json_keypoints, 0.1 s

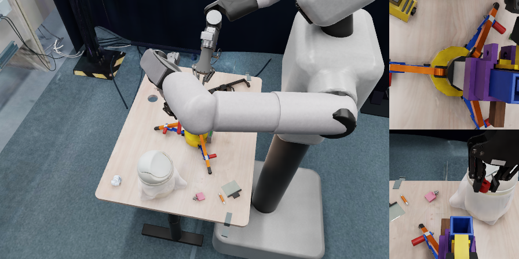R 354 -128 288, 4 87 -49, 100 -4 2, 14. L 402 12 256, -19 -12 -97, -98 -7 20, 22. Camera 214 696 1121, 11 -59 -80, -98 -19 0
{"right": {"points": [348.6, -232.7, 346.7, 336.8, -127.3, 288.1, 370.3, -128.6, 288.7]}, "left": {"points": [424.7, 27.3, 372.5, 381.5, 10.8, 259.9, 422.2, 13.8, 251.5]}}

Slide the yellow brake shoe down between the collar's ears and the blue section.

{"right": {"points": [348.6, -232.5, 342.8, 343.5, -127.4, 284.2, 363.5, -128.2, 284.6]}, "left": {"points": [424.7, 27.1, 372.5, 386.5, 11.2, 258.8, 417.1, 13.4, 252.5]}}
